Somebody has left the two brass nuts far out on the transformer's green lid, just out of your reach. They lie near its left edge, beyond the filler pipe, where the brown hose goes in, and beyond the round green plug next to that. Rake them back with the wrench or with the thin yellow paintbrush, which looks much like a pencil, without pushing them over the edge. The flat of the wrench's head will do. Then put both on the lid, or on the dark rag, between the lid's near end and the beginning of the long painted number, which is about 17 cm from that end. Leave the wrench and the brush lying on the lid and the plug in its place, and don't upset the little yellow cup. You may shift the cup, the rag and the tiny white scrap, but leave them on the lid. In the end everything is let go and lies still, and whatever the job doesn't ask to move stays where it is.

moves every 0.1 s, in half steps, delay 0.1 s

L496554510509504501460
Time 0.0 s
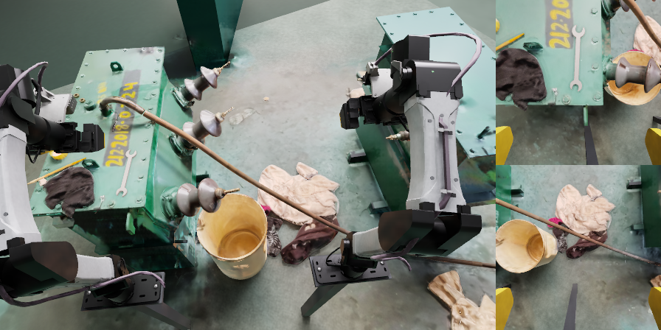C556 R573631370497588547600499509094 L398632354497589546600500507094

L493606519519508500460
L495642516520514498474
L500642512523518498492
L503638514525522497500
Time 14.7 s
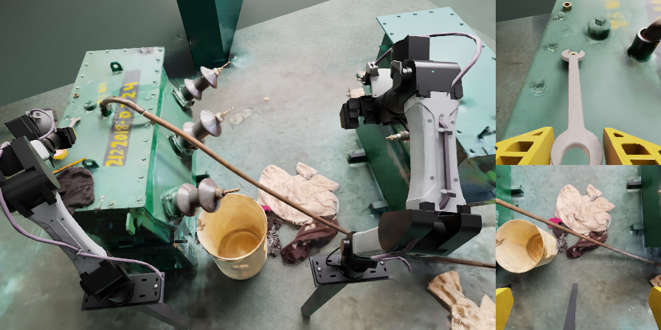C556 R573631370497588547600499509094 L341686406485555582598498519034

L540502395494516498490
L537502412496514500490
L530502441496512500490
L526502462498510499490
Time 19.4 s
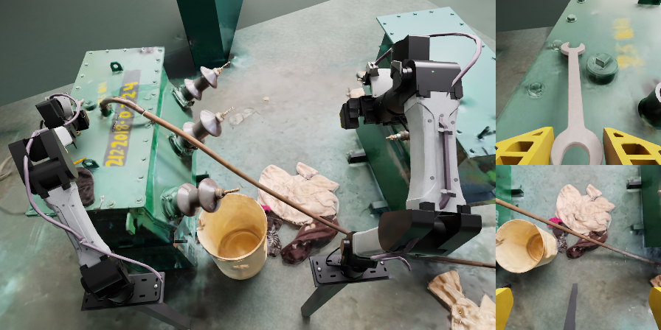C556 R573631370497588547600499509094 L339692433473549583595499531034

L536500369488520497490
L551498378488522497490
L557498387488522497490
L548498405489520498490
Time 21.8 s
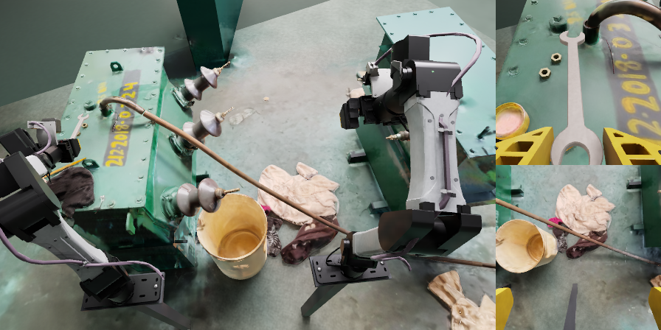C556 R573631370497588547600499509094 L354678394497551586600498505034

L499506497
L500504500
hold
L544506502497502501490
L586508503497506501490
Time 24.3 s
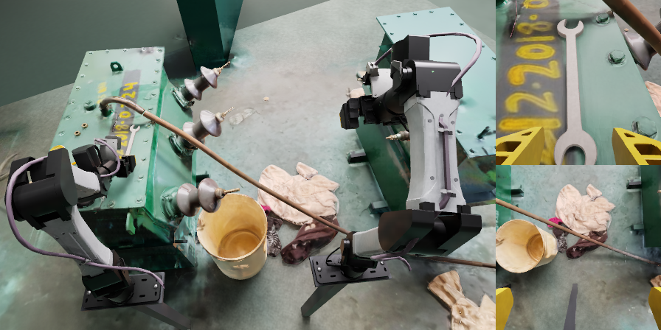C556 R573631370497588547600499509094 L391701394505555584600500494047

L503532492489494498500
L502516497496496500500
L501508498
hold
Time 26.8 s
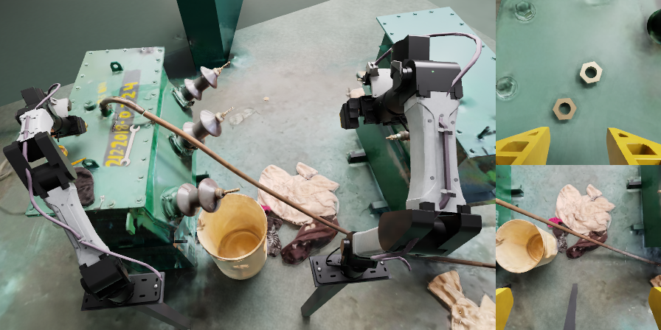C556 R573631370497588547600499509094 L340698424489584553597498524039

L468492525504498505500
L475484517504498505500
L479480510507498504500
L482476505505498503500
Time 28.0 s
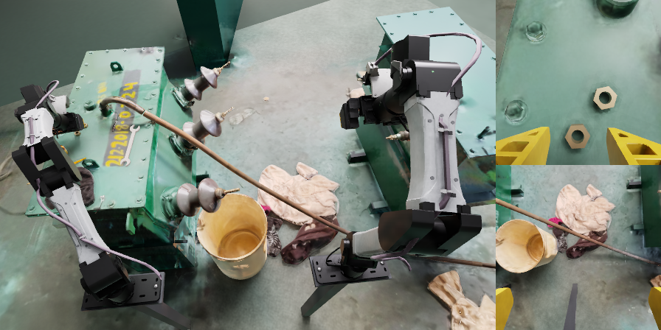C556 R573631370497588547600499509094 L336697427487583554597499525039

hold
hold
L503504499
L502504501
L503504499
L502504501
L501504498
L500504500
L501504498
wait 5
L503520499
L504538500
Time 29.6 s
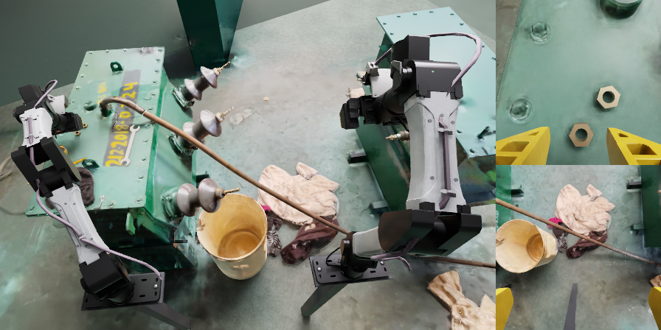C556 R573631370497588547600499509094 L335698428486582555597500525039

L508544495
L508536495
L506522499
L504510500
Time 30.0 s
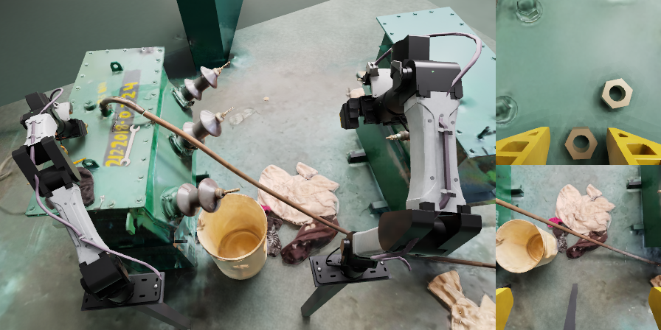C556 R573631370497588547600499509094 L336705427487583554597499525039

L504506500
L507506497
L508506495
L508506495
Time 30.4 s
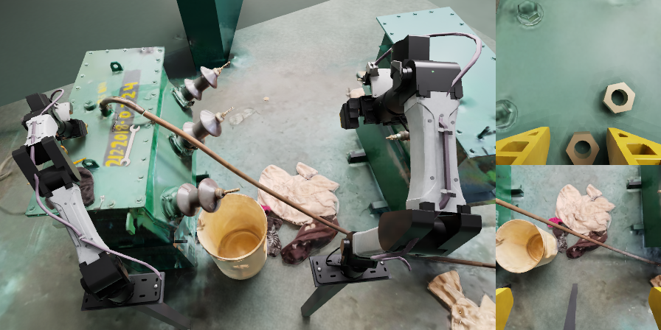C556 R573631370497588547600499509094 L335705428486582555597500525039

L508506495
L508506495
L508506495
L508506495
L508506495498502499461
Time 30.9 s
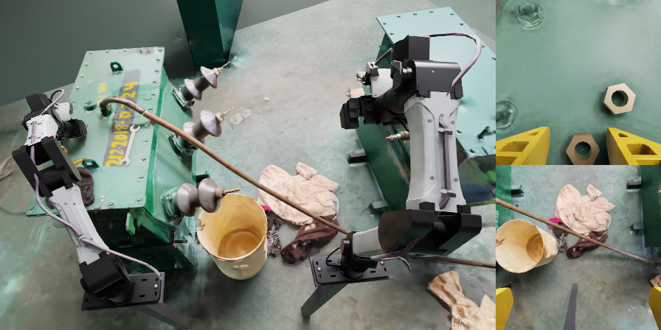C556 R573631370497588547600499509094 L335705428486582555597500525039

L506504494498500499461
L506506494497500498480
L505504496497500498480
L505504496497500498480
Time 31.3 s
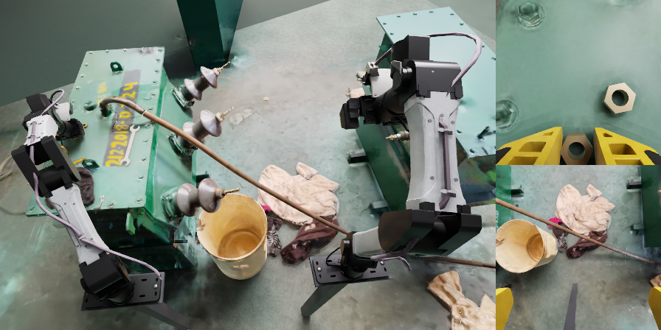C556 R573631370497588547600499509094 L335705427486582556597500525021

L504502498
L502502497
L502502497
L502502497
hold
L501486498
L501470498
L499440502
L494412510505500503490
L501382487514500509490
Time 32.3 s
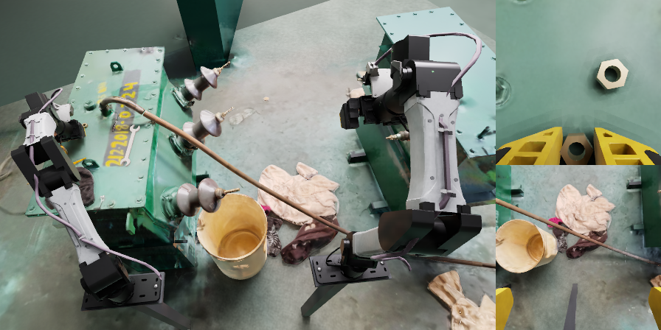C556 R573631370497588547600499509094 L338704423490587549597497525021

L512368455517500511490
L558384421512502508490
L579378427519502512490
L598398432520500513490
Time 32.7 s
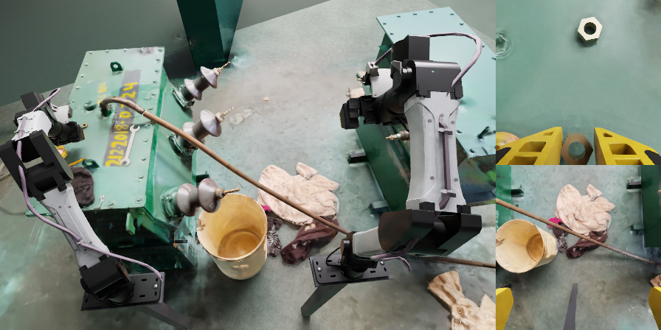C556 R573631370497588547600499509094 L346694410490587548597497526021

L616430436517500511490
L626454433512500508490
L619462429511498505490
L601460420513496506490
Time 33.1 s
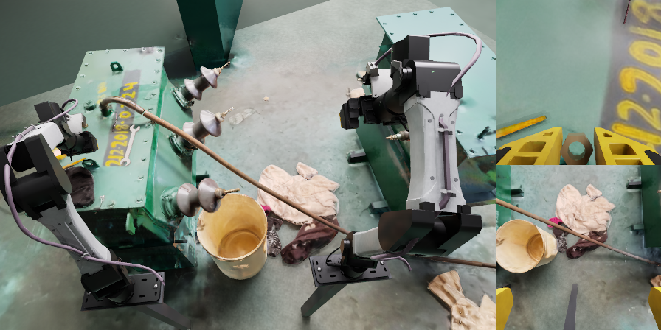C556 R573631370497588547600499509094 L368692394490587549597498523021

L590456415516494508490
L568492430516494508490
L551528450516496508490
L525544476510496506490
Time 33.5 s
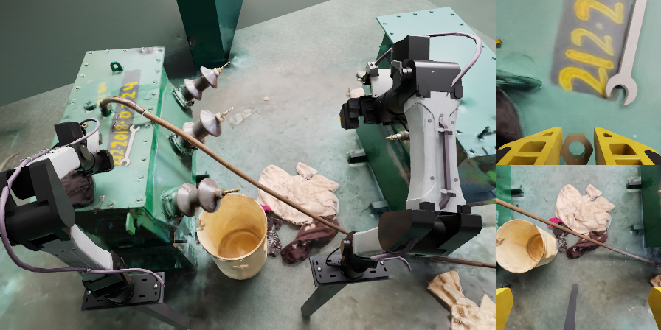C556 R573631370497588547600499509094 L382693380488585552597498524021

L512540493505496503490
L497514519511498505490
L495514523510498504490
L498516515505500503490
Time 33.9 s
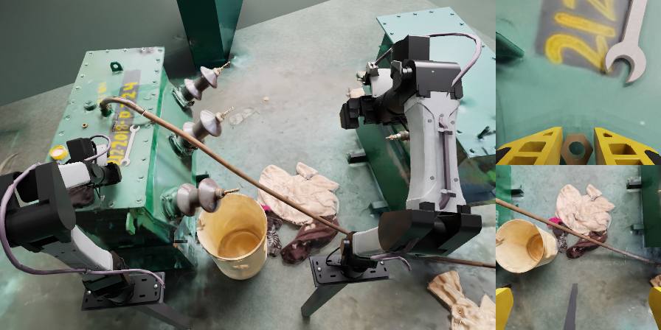C556 R573631370497588547600499509094 L384702376487584552597499526021

L496510517505500503490
L497502519507500504490
L497500519507500504490
L499500516505500503490
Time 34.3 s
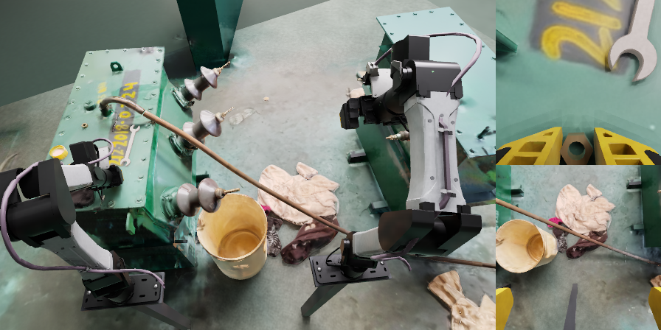C556 R573631370497588547600499509094 L384705377486584553597499526021

L500500514
L500500512503500502522
L500500512503500502522
L500500512503500502518
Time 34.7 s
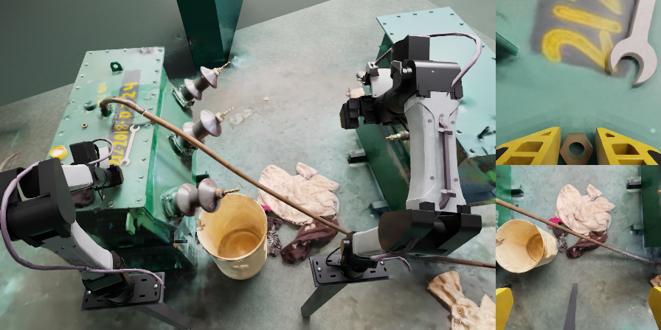C556 R573631370497588547600499509094 L384705377486583554597499526032

L500500507
L500500504
hold
hold
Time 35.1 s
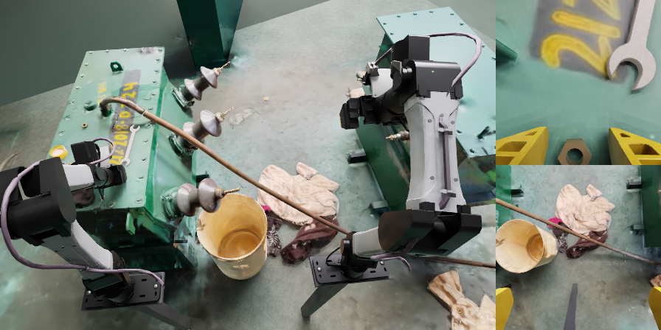C556 R573631370497588547600499509094 L384705378485583554596500526041

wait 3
L501478503
L501456503
L487416520504504500500
L473378542512506503500
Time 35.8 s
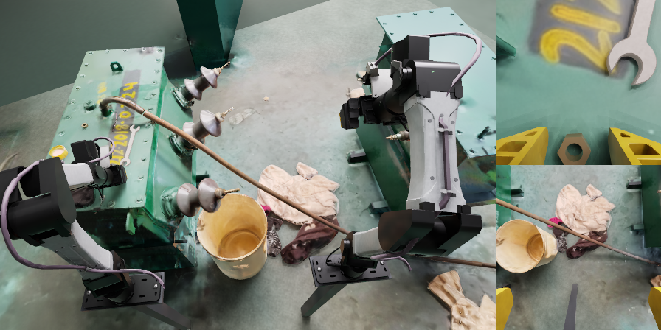C556 R573631370497588547600499509094 L384705376487585550596500526041

L439368592526512507500
L415370626537518509500
L403406630531522508500
L409450617521524504500
